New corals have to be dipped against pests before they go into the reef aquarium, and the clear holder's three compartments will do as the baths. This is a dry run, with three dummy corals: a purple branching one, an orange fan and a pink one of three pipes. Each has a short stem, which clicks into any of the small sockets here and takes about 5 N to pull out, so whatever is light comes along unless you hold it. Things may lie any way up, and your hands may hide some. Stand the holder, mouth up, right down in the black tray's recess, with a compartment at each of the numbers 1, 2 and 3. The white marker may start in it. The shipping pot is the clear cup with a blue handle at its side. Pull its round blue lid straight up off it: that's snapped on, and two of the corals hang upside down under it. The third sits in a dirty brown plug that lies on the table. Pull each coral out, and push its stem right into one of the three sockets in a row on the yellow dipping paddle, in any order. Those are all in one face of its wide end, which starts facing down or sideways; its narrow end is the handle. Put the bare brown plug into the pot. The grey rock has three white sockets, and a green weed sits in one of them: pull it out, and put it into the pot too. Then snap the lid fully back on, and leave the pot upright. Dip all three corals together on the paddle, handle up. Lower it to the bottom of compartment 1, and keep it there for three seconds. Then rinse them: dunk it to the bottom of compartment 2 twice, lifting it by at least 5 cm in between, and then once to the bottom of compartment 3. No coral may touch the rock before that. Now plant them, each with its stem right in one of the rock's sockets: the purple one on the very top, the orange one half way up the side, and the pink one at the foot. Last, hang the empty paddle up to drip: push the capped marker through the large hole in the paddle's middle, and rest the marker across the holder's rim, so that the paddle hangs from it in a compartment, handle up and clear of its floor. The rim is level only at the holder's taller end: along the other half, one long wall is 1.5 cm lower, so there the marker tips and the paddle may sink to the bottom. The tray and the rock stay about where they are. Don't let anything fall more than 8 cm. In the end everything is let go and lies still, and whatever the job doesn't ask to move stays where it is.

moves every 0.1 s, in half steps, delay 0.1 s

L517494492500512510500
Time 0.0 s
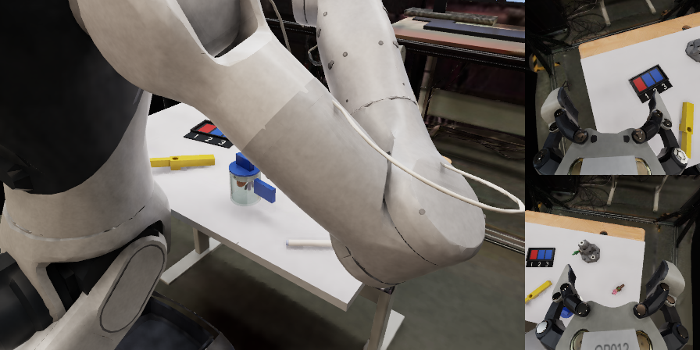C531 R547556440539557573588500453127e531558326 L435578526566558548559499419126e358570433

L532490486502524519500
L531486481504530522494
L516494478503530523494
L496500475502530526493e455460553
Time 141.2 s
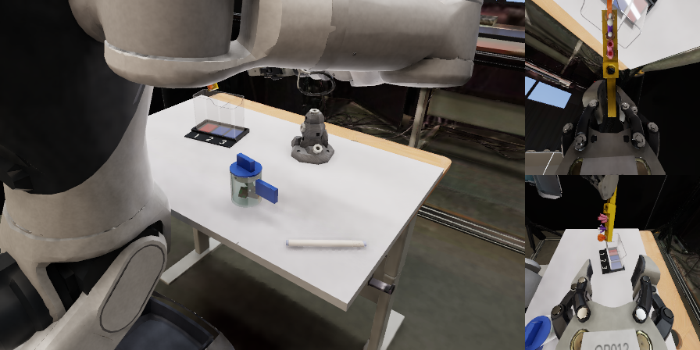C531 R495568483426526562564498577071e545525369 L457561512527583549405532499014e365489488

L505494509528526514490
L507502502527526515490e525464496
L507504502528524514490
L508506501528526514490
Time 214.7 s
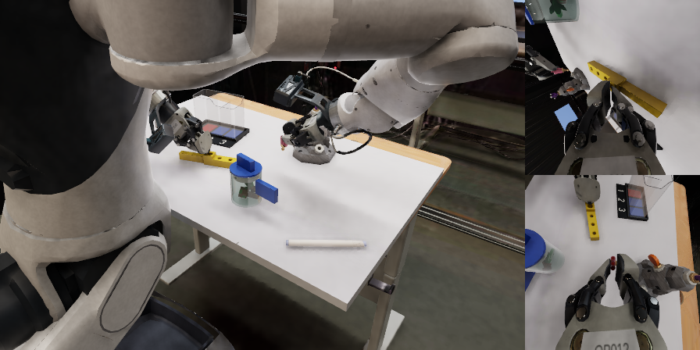C531 R512601456434553553550479584008e548520360 L466615464570568479435573520000e379507492

R572512498513510507493 L482518503
R573514499515512506493 L482518503
R568516500514512505493 L482518503
R542514498507506502493 L482518503
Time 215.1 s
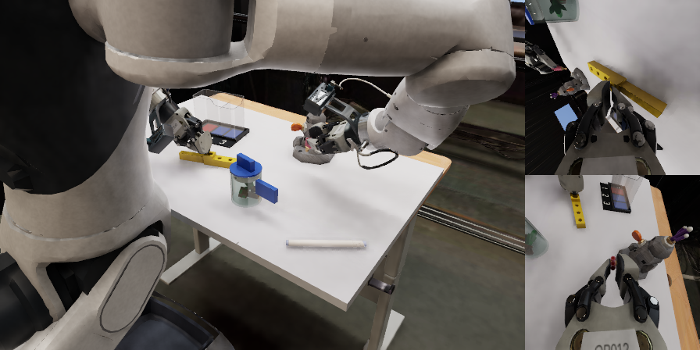C531 R524602456435544562556474578008e548524357 L466615464570568479435573520000e379507492

R533512500504506502493 L482518503
R531506504508504504493 L482518503
R534508502507506502493 L482518503
R528510501506504501493 L482518503
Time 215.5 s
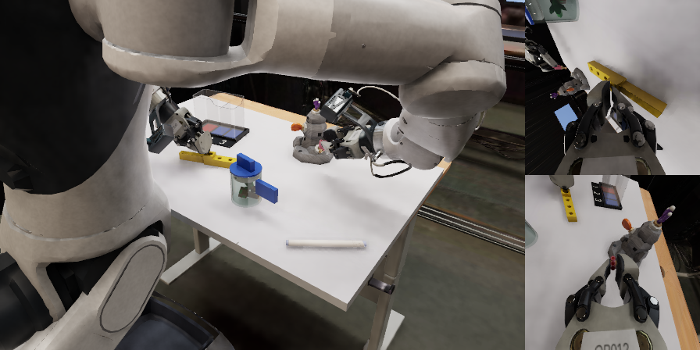C531 R533604456437538567561471574008e547528358 L466615464570568479435573520000e379507492

R521506501504504502493 L482518503
R518508501503502500493 L482518503
R514504502504502502493 L482518503
R514506502 L482518503
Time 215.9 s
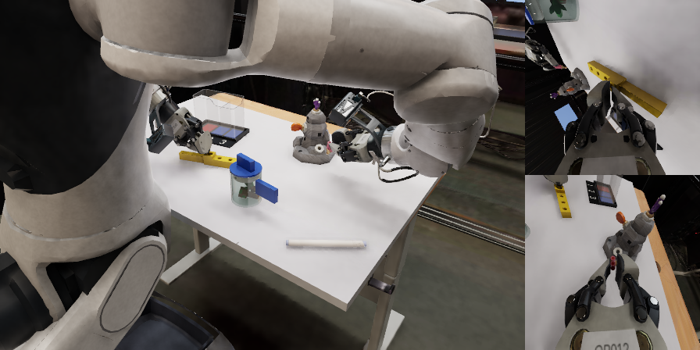C531 R537605456438535570563469571008e547530360 L466615464570568479435573520000e379507492

R514506502503502500493 L482518503
R514504502 L482518503
R508504501503502500493 L482518503
R503504500 L482518503
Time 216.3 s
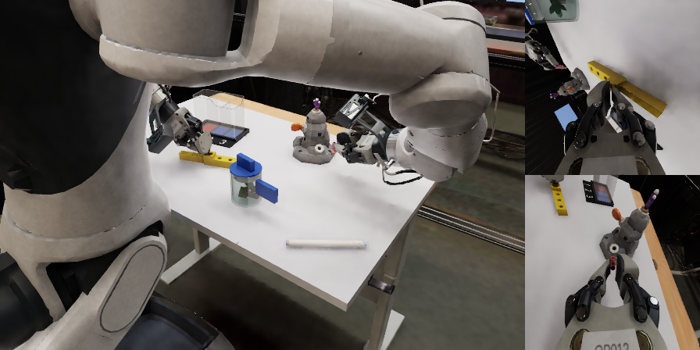C531 R539605456438533571564468570008e546532361 L466615464570568479435573520000e379507492

L482518503
L482518503
L482518503
L482518503
L482518503
L482518503
L482518503
R495498504 L482518503
R491496505 L482518503
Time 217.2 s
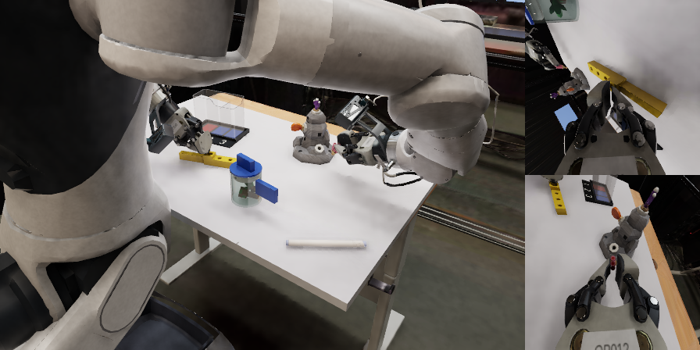C531 R540606456439533572564468570008e546532361 L466615464570568479435573520000e379507492

R488494504 L482518503
R489494506 L482518503
R490494507 L482518503
R489494506502500499493 L482518503
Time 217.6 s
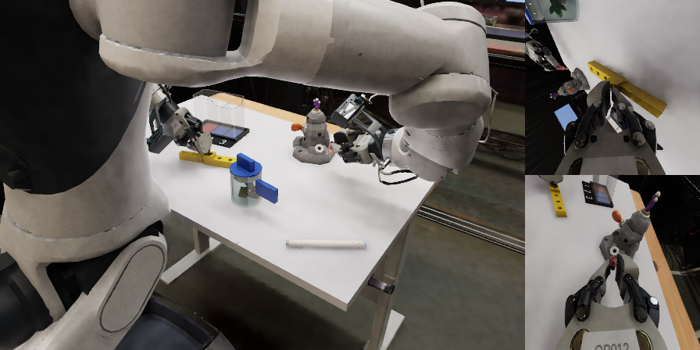C531 R538605458439533572564468570008e546532360 L466615464570568479435573520000e379507492

R489494506 L482518503
R489494506 L482518503
R491492505503500500493 L482518503
R491492505 L482518503
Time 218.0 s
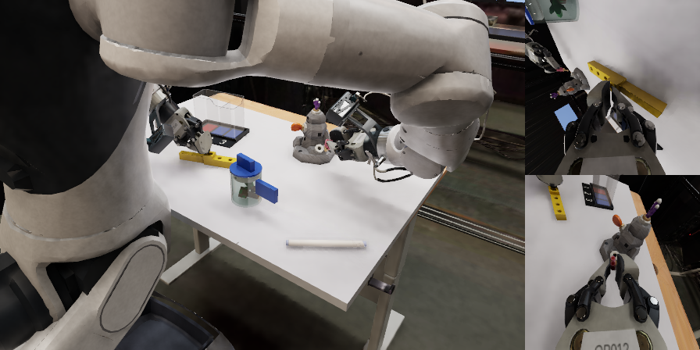C531 R535604459439532572564467569008e546531360 L466615464570568479435573520000e379507492

R491494505 L482518503
R489494506502500499493 L482518503
R490498507 L482518503
R490502507 L482518503
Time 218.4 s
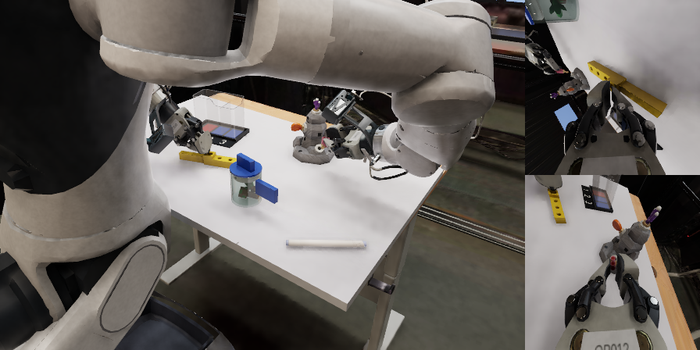C531 R534603460439532573564466569008e546531360 L466615464570568479434573520000e379507492

R492502506 L482518503
R495506506 L482518503
R498510507 L482518503
R498510507 L482518503
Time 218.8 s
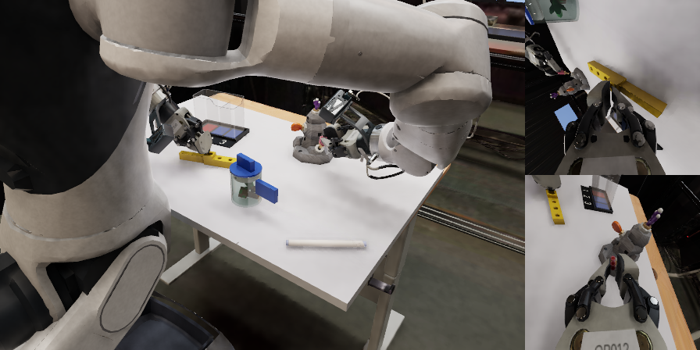C531 R533604461439532573564466569008e546531361 L466615464570568479434573520000e379507492

R498508504 L482518503
R498506504 L482518503
R499506506 L482518503
R499506506 L482518503
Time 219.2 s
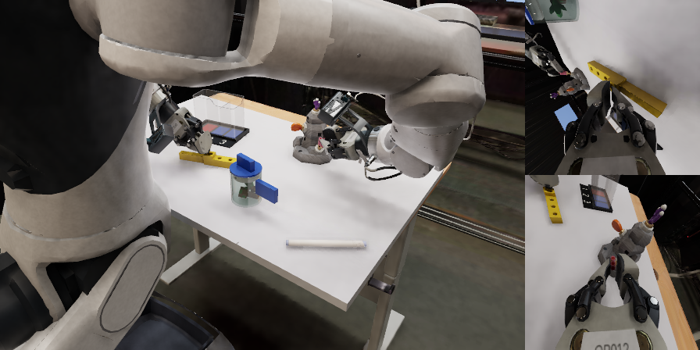C531 R532605463439532573564466569008e545533362 L466615464570568479434573520000e379507492

R498506504 L482518503
R498506504 L482518503
R498506504 L482518503
R498506504 L482518503
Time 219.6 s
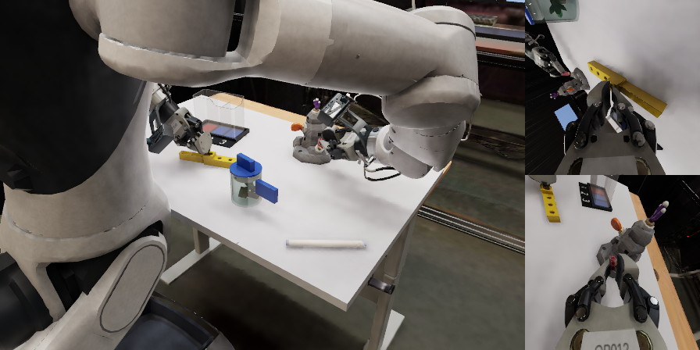C531 R532606463439532573564465569008e545533364 L466615464570568479434573520000e379507492

L482518503
L482518503
L482518503
L482518503
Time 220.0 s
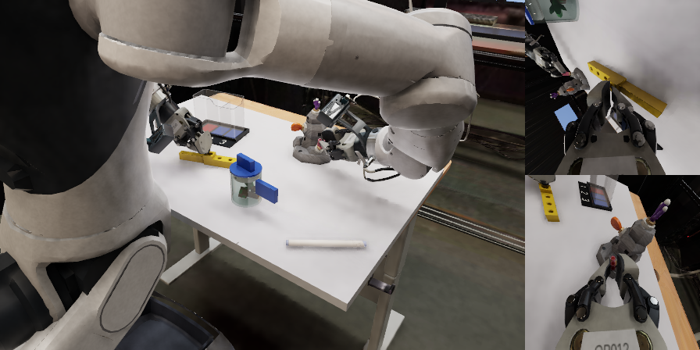C531 R532607464439532573564465569008e544534364 L466615464570568479434573520000e379507492

L482518503
L482518503
L482518503
L482518503
R498502501 L482518503
R498506504 L482518503
R499506506 L482518503
R501504504 L482518503
R498504501 L482518503
R497506500 L482518503
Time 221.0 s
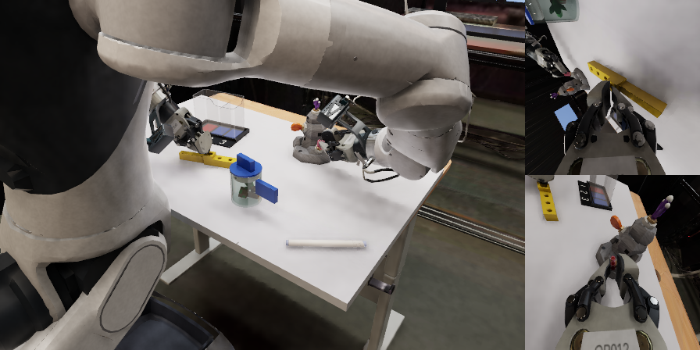C531 R532608465439531573564466569008e544535366 L466615464570568479434573520000e379507492

R497508500 L482518503
R496510501 L482518503
R497512502 L482518503
R500512503 L482518503
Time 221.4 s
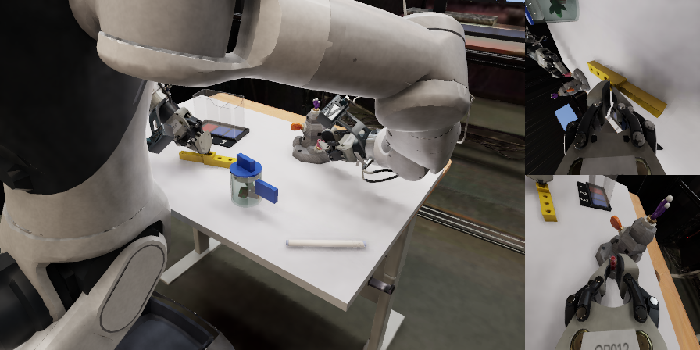C531 R532608465439530573565465568008e544535366 L466615464570568479434573520000e379507492

R498514501 L482518503
R497514500 L482518503
R498514497 L482518503
R496514495 L482518503
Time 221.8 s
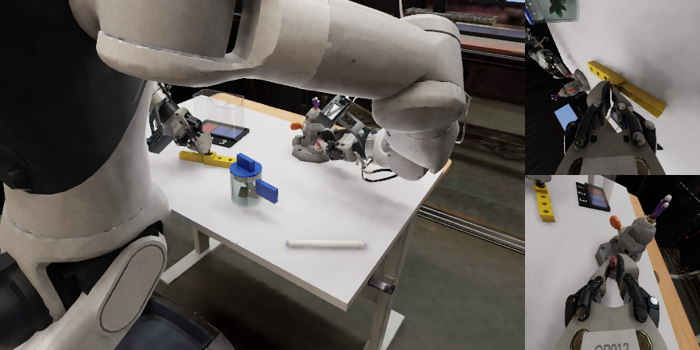C531 R532608466439530573565465568008e543536367 L466615464570568479434573520000e379506492

R498514494 L482518503
R498514494 L482518503
R498514494 L482518503
R498514494 L482518503
R498514494 L482518503
R498514494 L482518503
R498514494 L482518503
R498514494 L482518503
R498512494498500497515 L488488501498498504514
R498510494498500497515 L494460502497496502505
R498504494499500498511 L503446500496496498500
R502498496 L503466500487486503500
R503498498 L494490502479476509505
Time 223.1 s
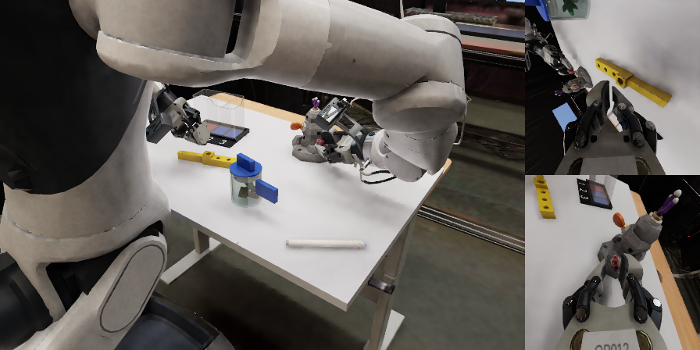C531 R531609466439531573564465568021e543536366 L466609464569569480432572515002e375503492

R513478477 L490498503477472510508
R521458459498502501500 L487500503477472510508
R524466459489514506500 L487500503476472508507
R512482470481524512500 L490502503475472510505e471514495
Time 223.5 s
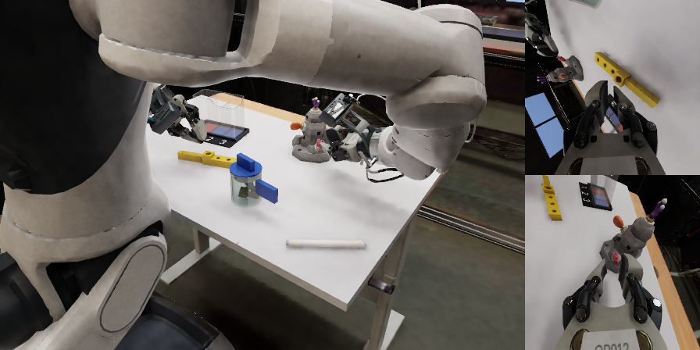C531 R533606462440532573565466568021e545533362 L464608464568571482427568493007e372503492

R502490473481526515500 L490502503476474511506
R503490475481528515500 L490500503477474510505
R502492476481528515500 L490500503476472508507
R502492476481528515500 L490500503476472508505
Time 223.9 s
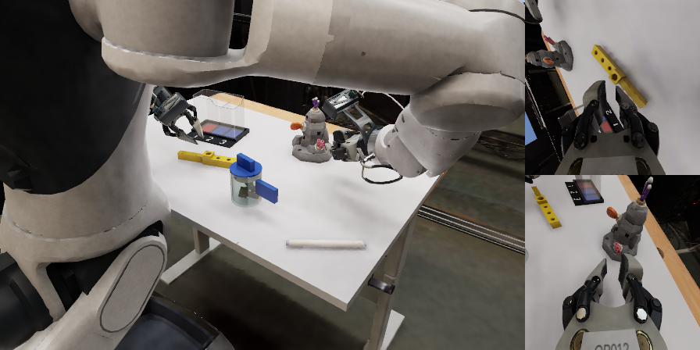C531 R536605455453539579581484556021e548527348 L461608465566573483427558463015e367505491

R503492478481528515500 L488502504477472510506
R503490478481526515500 L488502504476472511500
R502492476481526515500 L488502504476472511506
R504494476481528515500e493496452 L489500506477472510505
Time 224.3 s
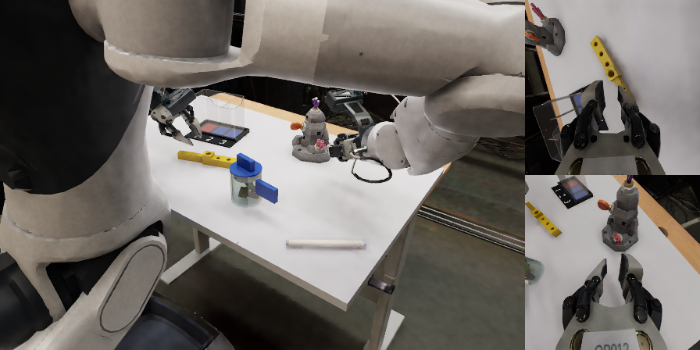C531 R537604451465547581592501539021e548524338 L459609466564575483433543440022e364506490

R505496474480528513505e492496453 L490500503477472510507
R504494472481528515505 L488500501477474510505
R501494472481528515500 L488502504477474510507e477512493
R504494472480528513500 L488502504477472510505e477514493
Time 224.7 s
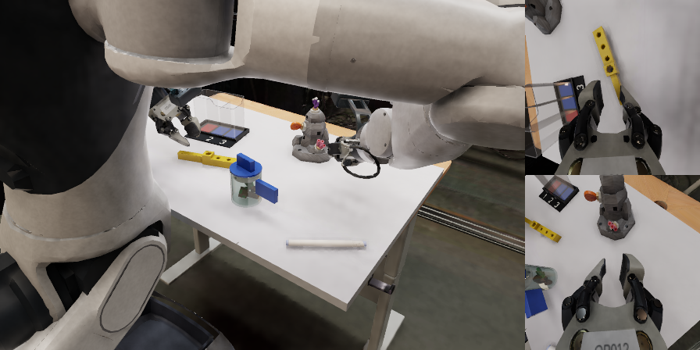C531 R538605445476557579597516518025e547523330 L457609467561577483444527422029e361506489

R502494470480528513500 L489502506477470510506
R504494469481528515500 L489500506477472510500
R503496468481528515500 L489500506476472508506
R504496466481528512500 L488502507477472510505
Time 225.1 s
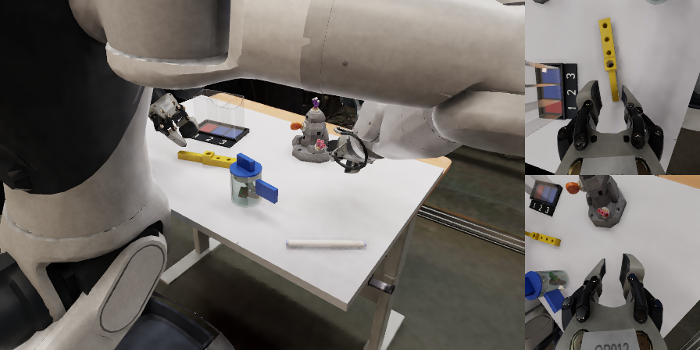C531 R539605438486567573596527494025e546522324 L455609467559578482461509408036e358508488

R503496468481528512500 L492504506488484507500
R503496468480528513500 L498500504
R504496466480528513500
R506496468481528515500
